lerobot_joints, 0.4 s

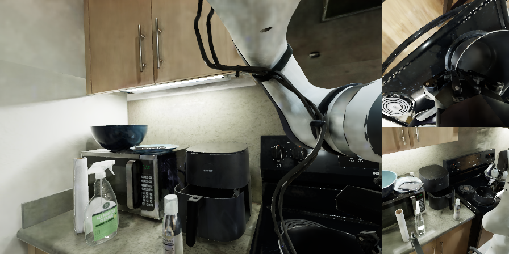R joints -54 21 0 -116 7 136 -19, 362 -475 121, 5 5 -100, 63 77 7, 7. Camera 6 -292 391, 93 38 0, 38 -92 -3
{"j1.pos": -54.0, "j2.pos": 20.7, "j3.pos": 0.1, "j4.pos": -116.0, "j5.pos": 7.1, "j6.pos": 136.2, "j7.pos": -18.9, "grip.pos": 7}

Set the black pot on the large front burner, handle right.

{"j1.pos": -53.7, "j2.pos": 21.0, "j3.pos": -0.3, "j4.pos": -115.7, "j5.pos": 6.8, "j6.pos": 135.9, "j7.pos": -18.5, "grip.pos": 66}
